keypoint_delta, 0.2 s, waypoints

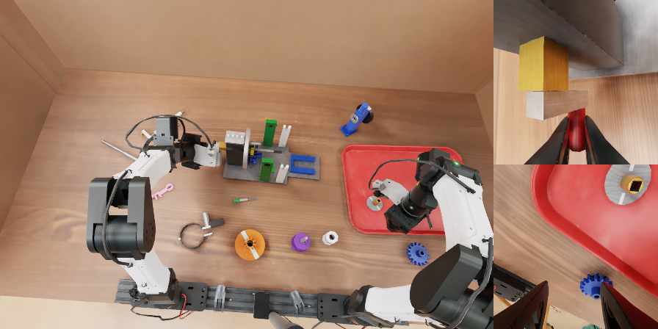R 421 756 157, 4 98 -21, 81 9 57, 47. L -106 809 404, 56 70 45, -8 58 -81, 14. Camera 868, 1 92 40, 100 -2 0

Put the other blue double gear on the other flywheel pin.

R508517507536485456546479459 L500500500500497504500503496
